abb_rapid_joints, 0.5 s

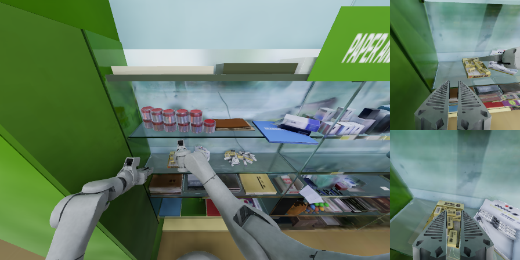R joints -31 12 -35 -90 27 -54 -41, 669 128 85, 78 17 -60, 22 -98 0, 43. L joints 72 8 -16 -145 -1 69 -22, 521 302 98, 81 -8 -59, -10 -99 0, 25. Base. Camera 58 25 638, 87 0 -50, -1 -100 0
T_ROB_R: MoveAbsJ [-30.8,11.5,-35.1,-90.2,27.2,-53.9,-41.2], vmax, fine, tool0;
T_ROB_R: g_MoveTo 42.7;
T_ROB_L: MoveAbsJ [72.1,8.1,-16.5,-144.9,-0.8,69.1,-21.9], vmax, fine, tool0;
T_ROB_L: g_MoveTo 24.7;
Set_base [0.0,0.0,0.0];

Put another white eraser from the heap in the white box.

T_ROB_R: MoveAbsJ [-42.6,1.9,-36.5,-111.6,23.8,-58.8,-49.3], vmax, fine, tool0;
T_ROB_R: g_MoveTo 51.3;
T_ROB_L: g_MoveTo 25.0;
